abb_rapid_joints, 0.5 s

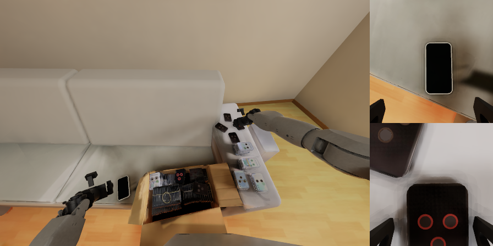R joints -66 -42 93 50 -83 -39 4, 777 -380 247, 40 9 -91, 23 -97 1, 80. L joints -44 34 21 -115 63 45 -27, 314 516 234, 47 18 -87, 36 -93 0, 89. Torso joints -244. Base. Camera 158 59 971, 66 0 -75, 0 -100 0
T_ROB_R: MoveAbsJ [-65.6,-41.6,93.2,50.3,-83.1,-38.8,4.3], vmax, fine, tool0;
T_ROB_R: g_MoveTo 79.5;
T_ROB_L: MoveAbsJ [-43.5,33.7,20.8,-115.2,62.7,44.6,-26.9], vmax, fine, tool0;
T_ROB_L: g_MoveTo 88.9;
Set_torso [-244.2];
Set_base [0.0,0.0,0.0];

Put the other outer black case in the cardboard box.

T_ROB_R: MoveAbsJ [-64.2,-41.0,90.7,48.9,-80.8,-38.8,5.9], vmax, fine, tool0;
T_ROB_R: g_MoveTo 80.8;
Set_base [0.0,0.0,-0.1];
